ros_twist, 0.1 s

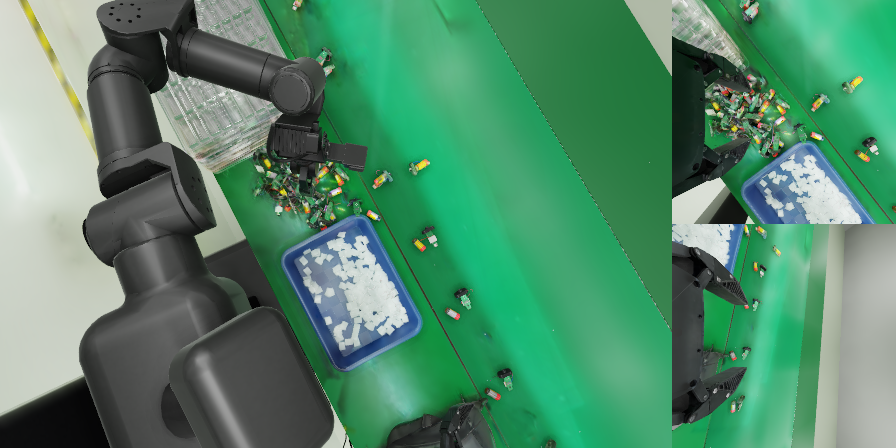R 371 -332 234, 78 22 -59, 27 -96 0, 108. L 234 294 110, 4 -7 -100, -52 -85 3, 88. Camera 207 89 1047, 3 7 -100, 93 -38 0

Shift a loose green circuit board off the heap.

right_twist: {linear: {x: 0.000, y: 0.000, z: 0.000}, angular: {x: 0.00, y: 0.00, z: 0.00}}
right_gripper: {position: 0.108}
left_twist: {linear: {x: 0.038, y: -0.019, z: -0.008}, angular: {x: -0.38, y: -0.29, z: -0.08}}
left_gripper: {position: 0.047}
